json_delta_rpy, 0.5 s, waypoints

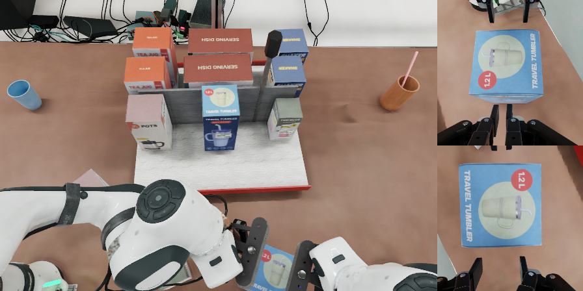R 7 -206 237, 3 8 -100, 93 -36 0, 52. L 69 -58 239, -16 -42 -90, -94 35 0, 14. Camera 23 10 926, 44 -1 -90, 0 -100 2

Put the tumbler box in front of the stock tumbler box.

{"right": {"position": {"x": 8.4, "y": 6.8, "z": -89.0}, "rotation": {"roll": 0.8, "pitch": -0.4, "yaw": 0.0}, "grip": 0.58}, "left": {"position": {"x": -8.6, "y": -10.1, "z": -52.0}, "rotation": {"roll": 0.3, "pitch": -0.5, "yaw": -0.5}, "grip": 0.16}}
